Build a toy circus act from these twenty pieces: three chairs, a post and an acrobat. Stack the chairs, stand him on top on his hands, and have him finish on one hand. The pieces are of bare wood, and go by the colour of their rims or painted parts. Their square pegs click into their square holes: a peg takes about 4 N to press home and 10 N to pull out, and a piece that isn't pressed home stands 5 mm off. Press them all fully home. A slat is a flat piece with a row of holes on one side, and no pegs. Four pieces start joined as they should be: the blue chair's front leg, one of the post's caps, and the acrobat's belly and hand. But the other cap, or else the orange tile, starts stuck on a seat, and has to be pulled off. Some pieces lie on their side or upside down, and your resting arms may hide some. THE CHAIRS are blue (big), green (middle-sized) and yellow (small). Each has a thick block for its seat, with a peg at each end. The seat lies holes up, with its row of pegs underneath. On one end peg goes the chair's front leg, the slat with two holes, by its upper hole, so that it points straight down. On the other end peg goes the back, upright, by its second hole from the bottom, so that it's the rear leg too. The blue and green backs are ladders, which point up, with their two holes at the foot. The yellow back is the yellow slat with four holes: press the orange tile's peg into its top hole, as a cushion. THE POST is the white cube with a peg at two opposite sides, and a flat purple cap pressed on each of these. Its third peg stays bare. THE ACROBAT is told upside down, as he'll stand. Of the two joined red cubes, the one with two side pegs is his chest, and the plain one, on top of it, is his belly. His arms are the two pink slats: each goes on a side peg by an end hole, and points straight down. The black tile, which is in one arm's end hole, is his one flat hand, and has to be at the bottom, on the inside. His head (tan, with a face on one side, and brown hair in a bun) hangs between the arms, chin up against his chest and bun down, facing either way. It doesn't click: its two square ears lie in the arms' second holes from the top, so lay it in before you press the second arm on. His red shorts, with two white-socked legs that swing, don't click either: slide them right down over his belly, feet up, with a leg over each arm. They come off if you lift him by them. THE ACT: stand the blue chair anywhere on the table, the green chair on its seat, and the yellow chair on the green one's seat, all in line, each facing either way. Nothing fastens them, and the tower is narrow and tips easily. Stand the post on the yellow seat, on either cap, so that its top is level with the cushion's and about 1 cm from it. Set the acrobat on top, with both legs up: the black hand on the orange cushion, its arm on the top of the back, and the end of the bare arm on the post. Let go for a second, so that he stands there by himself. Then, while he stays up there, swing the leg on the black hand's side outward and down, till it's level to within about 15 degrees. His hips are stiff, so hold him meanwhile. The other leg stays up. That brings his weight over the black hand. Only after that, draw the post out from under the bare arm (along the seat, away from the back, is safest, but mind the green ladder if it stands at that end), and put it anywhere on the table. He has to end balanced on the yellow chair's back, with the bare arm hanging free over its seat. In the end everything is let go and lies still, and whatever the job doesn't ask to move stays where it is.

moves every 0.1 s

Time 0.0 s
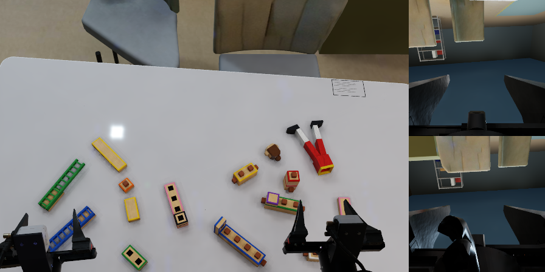C559 R556669317497509600400495497084 L429673312489513598401496489084

R500496505 L500497506499500501500
R500493509 L499494512498500501500
R495503510495497496500 L493503512491498507500
R490516508490493493500 L487515510483497513500
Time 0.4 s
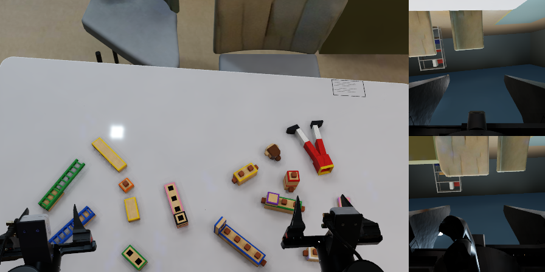C559 R554671319495516599400497495084 L427676315487525596401490489084

R486531504485490490475 L484530507475498517474
R483535501484488490475 L482535504473499517474
R483538499484487490486 L482538502472501516486
R483539497484487490500 L482539501471502516500
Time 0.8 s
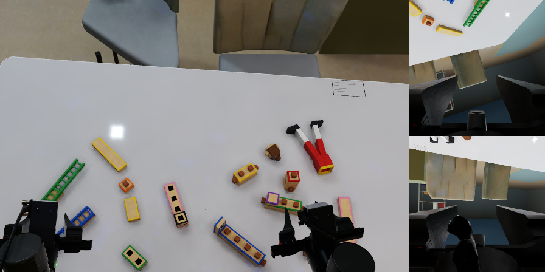C559 R549684320486536592402507482060 L422689316480552583404472494059

R482539497485486491500 L482540501470504514500
R482539498485485491500 L481540500470506513500
R482538498486484492500 L482540500470507511500
R482536499487484493500 L483540499469508510500
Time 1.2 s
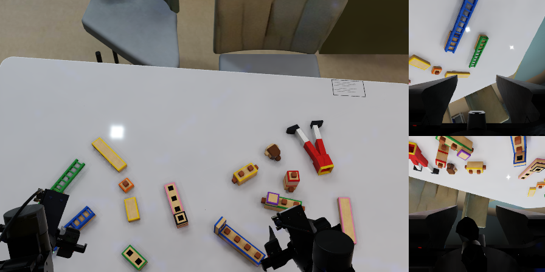C559 R542704317475562575409513460060 L415706316475581553410460518059

R482535500488484494500 L482540499469510508500
R482536500488484494500 L482541497468511506500
R481538499487483495500 L483542496468511503500
R481539499487482496500 L484542495467512501500
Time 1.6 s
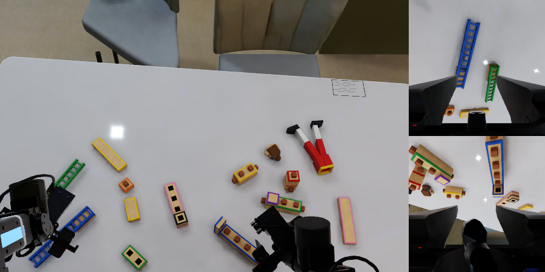C559 R537718315469576557419511442060 L408720317474594524416466542059

R481541498488483497500 L484544493467513499500
R481543497488483498500 L485545491467513497500
R484537499491487499500 L488542489471511496500
R487530499494491500500 L490538489476509495500
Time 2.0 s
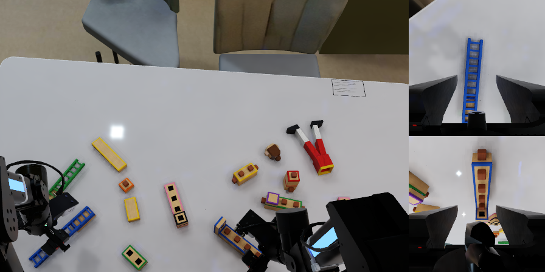C559 R530736315464586536434503425060 L402738317479597488423491564059

R491521499497495501500 L495528489485505496500
R494513500 L499519489493502497500
R497506499 L501510491497501498500
R498503498 L501505494
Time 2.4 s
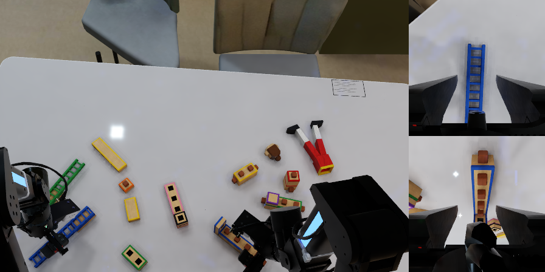C559 R529740316463586534436503423060 L400744316481596482425498567059

R498502496 L502503494
R498502496 L502503493497500499500
R498501496 L502503493497500499500
R498501496 L502503493497500499500
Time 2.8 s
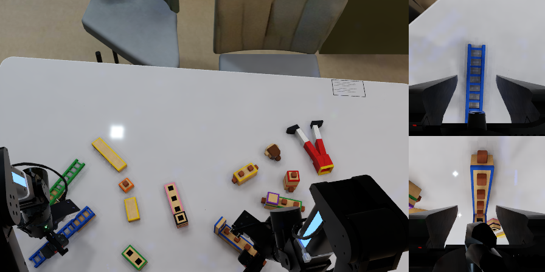C559 R528740316462586534436502423060 L400744315481596482425498567059

R499501497 L502502494
R499501498 L502501496
L501501498
hold
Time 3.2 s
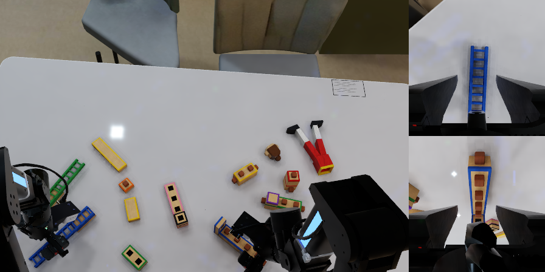C559 R528740315462586533436501423060 L401745314481596480425500567059

hold
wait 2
R499510500 L499508500
R498517501 L499515499
R498516502 L498516500
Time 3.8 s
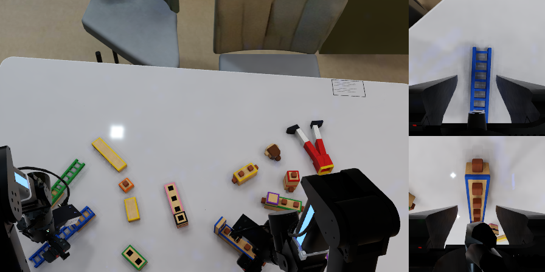C559 R528745315462587532436501423060 L401748313482596478426501567059

R498512504500500500500 L498511502502500500500
R498510502 L498508503
R498509501 L498507502
R499508500 L498506501
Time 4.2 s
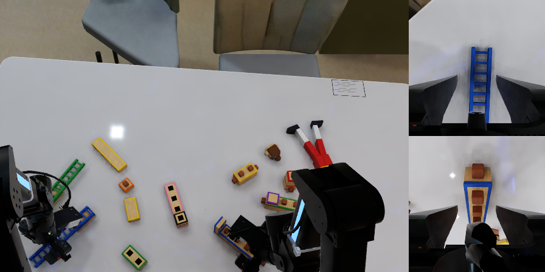C559 R527748316461587532437500422060 L400751313482596479426500567059

R500505501 L498504501
R500506501 L499502502
R499507501
R499507500
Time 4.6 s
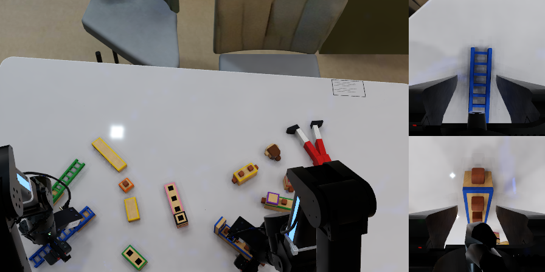C559 R527751316461587532437500422060 L400752313482596480426500567059

R500504500
R501502500500501499460 L500500501501500500460
R501501500500501499460 L500500501501500500460
R501501500500501499460 L500500500501500500460
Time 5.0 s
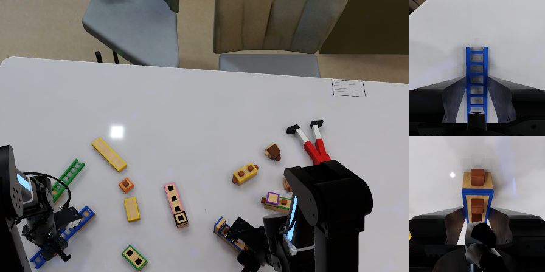C559 R526752316461586532437501422031 L400752313482596480426500567031

R501501500499501499469 L500500500501500499470
R502501500499501499469 L500499501500500500470
R502501499499501499469 L500499500500501500469
hold
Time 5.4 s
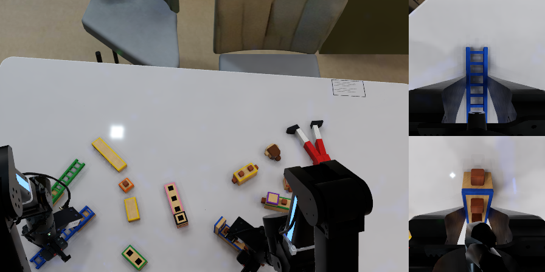C559 R526752316461586532437500423031 L400752313482596481426500567031

hold
hold
hold
R501493499 L499492501
R501485500 L499484500
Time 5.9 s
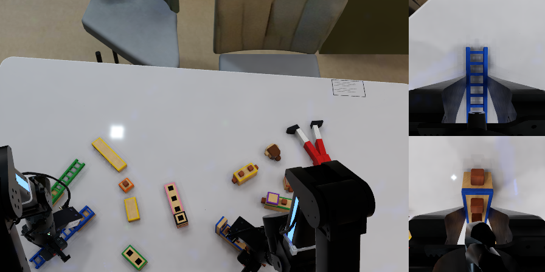C559 R527750316464588532436501424031 L400751314482597481426500568031

R492474502496507505490 L509472502501490497490
R484468504491513510490 L519464502501481494490
R479474503486519514490 L528465503501473491490
R477481501483522516490 L532470503500469490490
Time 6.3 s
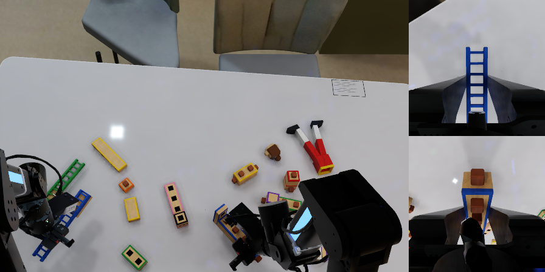C559 R524741318462587530425489435031 L405739316491598481415502553031

R476487499481523516490 L533474502497467491490
R476487502481524515490 L533475503496467491490
R476488504481524514490 L532477504495467491490
R475487504481524514490 L532478504494467492490
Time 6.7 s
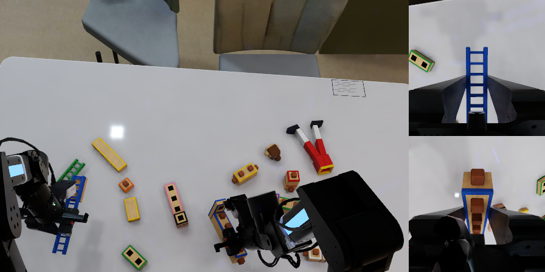C559 R515737318456588519412462471031 L418729318512597478402515510031

R476488504480524513490 L531478504492468493490
R476487504480523513490 L531477505490468493490
R476487504480523512490 L530477505488468493490
R476488503479523511490 L531477504487469494490
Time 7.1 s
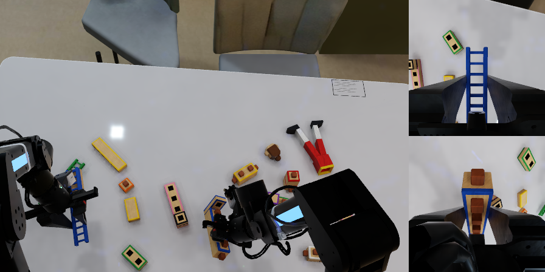C559 R509734319451586512414450505031 L428722321528593476406522475031

R476488504478523510490 L530478503486469494490
R477489504478523509490 L530479504484470495490
R477489503477523508490 L529478505483471495490
R477489502477523507490 L529479503482471496490
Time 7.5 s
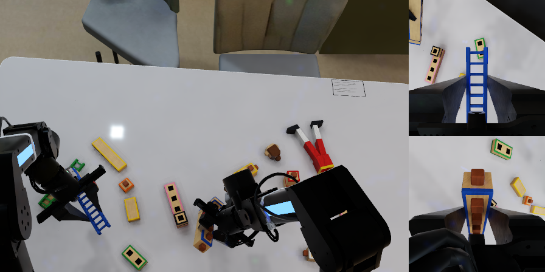C559 R500730320446584503427452549031 L440712324546585474426520436031

R477489502476522506490 L528480502480471496490
R478489503476522506490 L527480503479472496490
R478489503476522505490 L527480504477473497490
R478489502475522504490 L527480503476474497490
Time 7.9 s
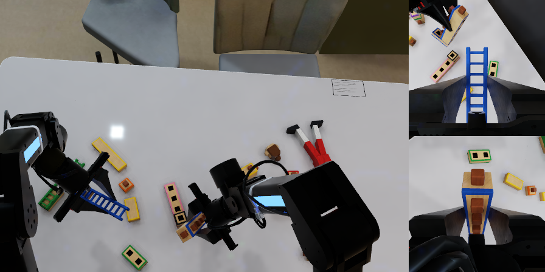C559 R492727322443582495448469580031 L451704326560575472453505412031

R478488502475522503490 L528481502475475497490
R478489501474522502490 L528482502475476498490
R478489501474521502490 L528483503474477498490
R479489501474521501490 L528484503473477498490
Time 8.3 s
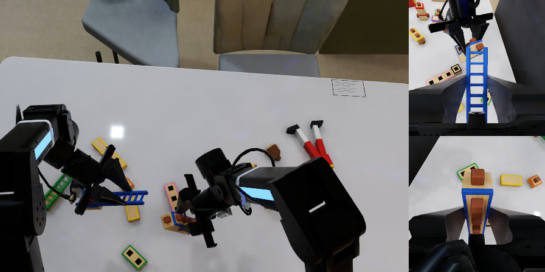C559 R485723323441580488470493595031 L460698328570566472477483404031

R482490501477518500490 L524490501475481499490
R484492500480515500490 L521496500479485500490
R489494498485510501490 L513504498487491500490
R492496497490507501490 L508510497493495500490
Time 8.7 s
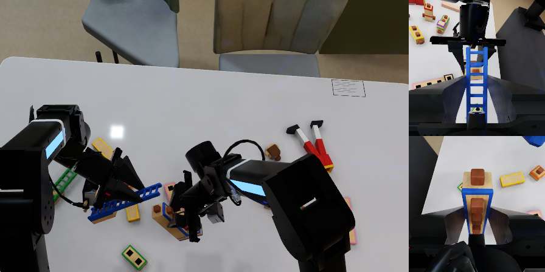C559 R480721324440578481491517598031 L468696329577557471494462408031

R495497498494503502490 L503509498496498501490
R496497499497501502490 L501505499
R497498499 L500502499
R497498499
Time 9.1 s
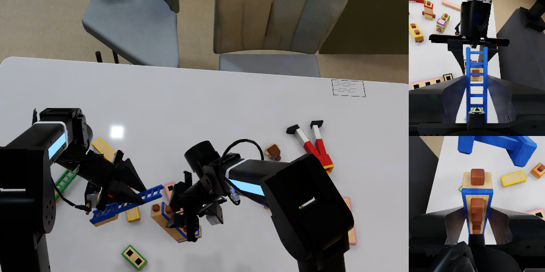C559 R479721323440577481494520598031 L469698329577557471495461408031

R497498499
R497498499
R498498499
R499499499
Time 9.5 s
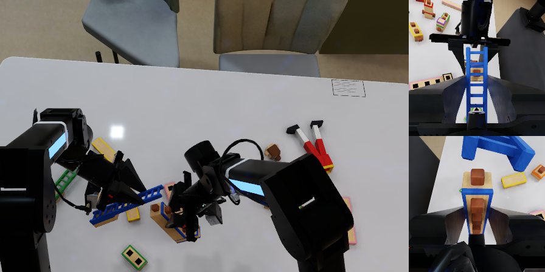C559 R479720323439576480494521598031 L469698329577557471496460409031

hold
hold
hold
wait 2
L500502500500500496490
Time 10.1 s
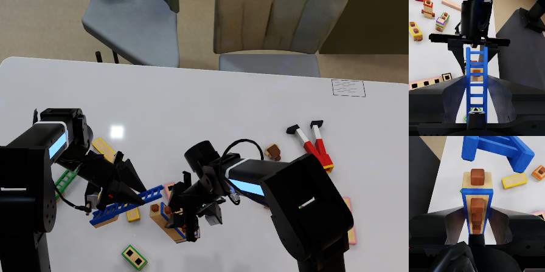C559 R479720323438576480493521598031 L469698329577556471495459409031

L501504500500500492490
L501503501500499491490
L501501501501499493490
L501501501501499495490
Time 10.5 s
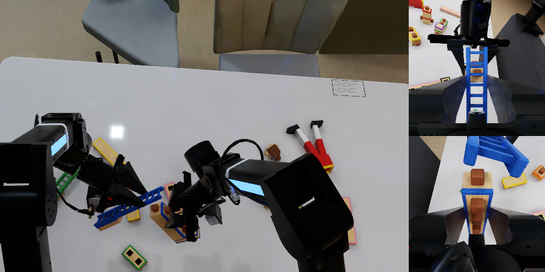C559 R479720323438576480493521598031 L469700328582550471492459409031

L502503500
L503506499
L503507500
L505504498
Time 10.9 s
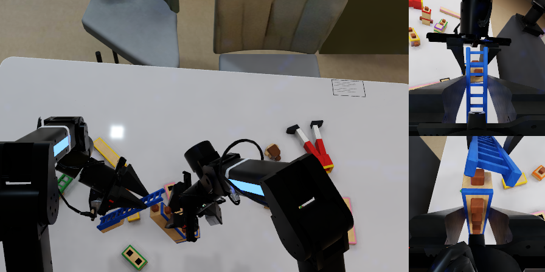C559 R479720323438576479493521598031 L470702328582549471492459409031

L507500496
L507497496
L507495497
L506496499506498505490
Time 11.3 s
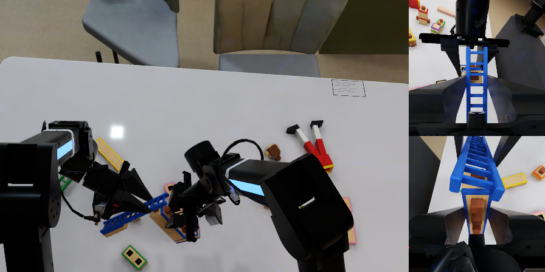C559 R479720323438576479493521598031 L472702325582549471493459409031

L504497500511498510490
L502498502513498513490
L500501503513497514490
L500503504513497513490
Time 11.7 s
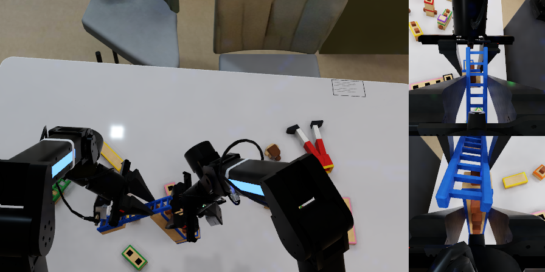C559 R479720323438576479493521597031 L473701324573565480500470404031

L500502505513498513490
L499504506509498508490
L498505507505499503490
R494492504502499504490 L498510502501500502490
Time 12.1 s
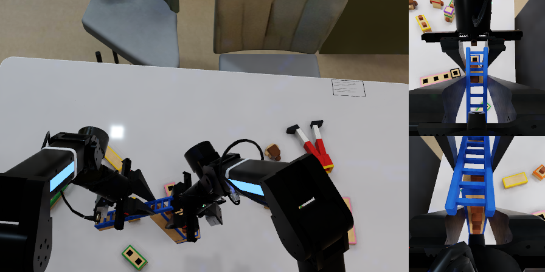C559 R479720323438576479493521598031 L474703325567573486504478403031

R490487507503499506490 L499513498500500502490
R490487507503499506490 L499511498
R490487506503499506490 L499508498500500506490
R489486506503499507490 L499507498499499510490
